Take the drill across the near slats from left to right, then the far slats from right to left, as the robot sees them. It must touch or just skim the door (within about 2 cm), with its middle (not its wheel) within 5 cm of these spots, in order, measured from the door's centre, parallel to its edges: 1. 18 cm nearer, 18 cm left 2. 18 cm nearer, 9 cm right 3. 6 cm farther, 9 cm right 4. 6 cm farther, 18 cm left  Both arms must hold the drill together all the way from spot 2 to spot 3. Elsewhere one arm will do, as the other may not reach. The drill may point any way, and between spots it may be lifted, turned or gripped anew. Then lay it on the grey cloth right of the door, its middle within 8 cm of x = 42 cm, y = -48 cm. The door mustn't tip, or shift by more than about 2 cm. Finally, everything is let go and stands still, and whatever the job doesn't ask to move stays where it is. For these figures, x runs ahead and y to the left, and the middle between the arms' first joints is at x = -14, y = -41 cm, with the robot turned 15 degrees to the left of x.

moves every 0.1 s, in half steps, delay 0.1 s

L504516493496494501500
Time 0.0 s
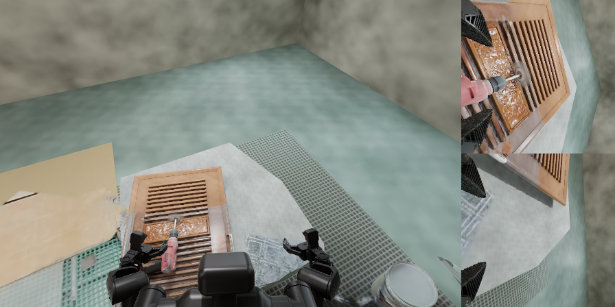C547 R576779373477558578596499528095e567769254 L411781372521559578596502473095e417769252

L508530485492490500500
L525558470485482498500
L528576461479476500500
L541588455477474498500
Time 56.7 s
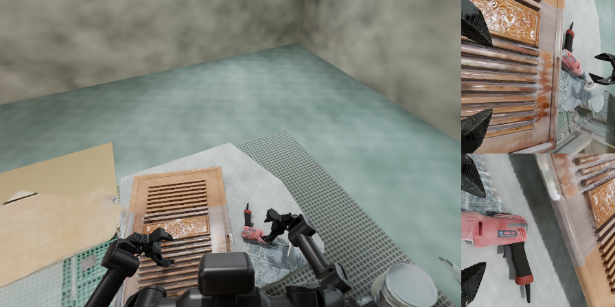C547 R544827398441579519531500595095e596752305 L435793356561578514521500402095e376742265

hold
hold
hold
hold
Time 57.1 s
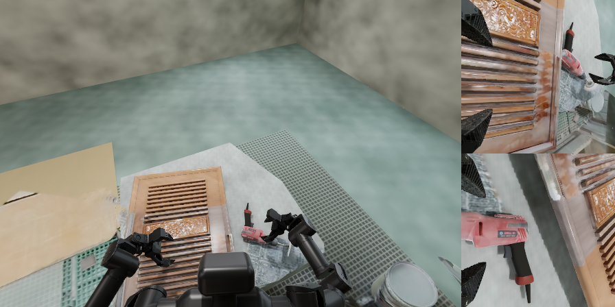C547 R544827398441579519531500595095e596752305 L435793356561578514521500402095e376742265

done
